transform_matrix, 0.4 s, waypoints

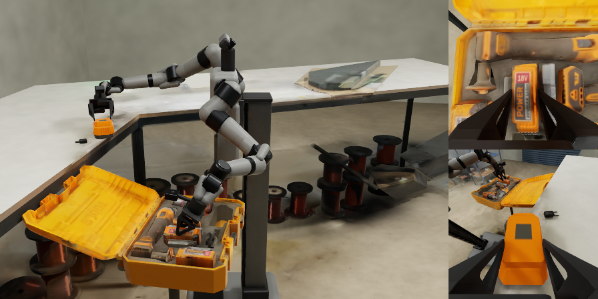R 592 -76 1106, -22 84 -50, 97 25 0, 68. L 200 600 914, 52 -10 -85, -19 -98 -1, 47. Base. Camera 79 2059 1728, -2 -94 -34, -100 2 0
right matrix: -0.123 0.968 -0.218 0.592 0.484 0.250 0.839 -0.076 0.867 -0.003 -0.499 1.106; gripper: 0.068
left matrix: 0.830 -0.191 0.524 0.200 -0.165 -0.982 -0.096 0.600 0.533 -0.007 -0.846 0.914; gripper: 0.047
base: 0.000 0.000 0.000

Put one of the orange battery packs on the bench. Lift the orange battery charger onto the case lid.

right matrix: -0.138 0.967 -0.214 0.594 0.472 0.254 0.844 -0.071 0.871 0.015 -0.491 1.112; gripper: 0.090
left matrix: 0.830 -0.194 0.522 0.200 -0.162 -0.981 -0.107 0.597 0.533 0.004 -0.846 0.910; gripper: 0.062
